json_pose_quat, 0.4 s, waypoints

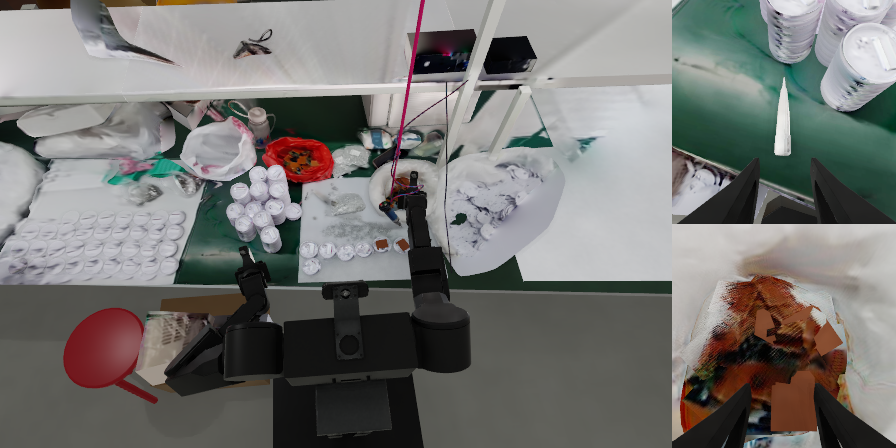R 629 -302 44, 63 -9 -77, -15 -99 0, 45. L 366 282 92, 65 17 -74, 26 -97 1, 37. Camera -182 32 1351, 48 -3 -88, -8 -100 -1
{"right": {"position": [0.629, -0.302, 0.044], "rotation": [0.023, 0.938, -0.070, 0.339], "gripper": 0.045}, "left": {"position": [0.366, 0.282, 0.092], "rotation": [0.043, -0.924, -0.125, -0.359], "gripper": 0.037}}

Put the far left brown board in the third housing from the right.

{"right": {"position": [0.629, -0.310, 0.046], "rotation": [0.025, 0.938, -0.074, 0.339]}, "left": {"rotation": [0.043, -0.924, -0.125, -0.358], "gripper": 0.038}}
